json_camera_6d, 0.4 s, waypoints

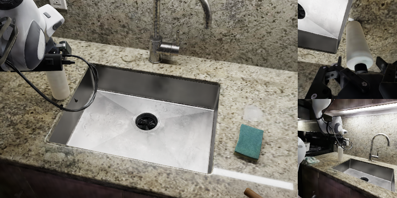R -312 -126 992, -2 28 96, -100 4 -3, 86. Camera 807, 0 -68 -74
{"arm": {"position": [-0.312, -0.126, 0.992], "rotation": [0.044, 0.959, -0.280, -0.999, 0.036, -0.033], "gripper": 0.086}}

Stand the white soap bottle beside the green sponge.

{"arm": {"position": [-0.313, -0.127, 0.997], "rotation": [0.044, 0.958, -0.283, -0.999, 0.035, -0.035], "gripper": 0.025}}
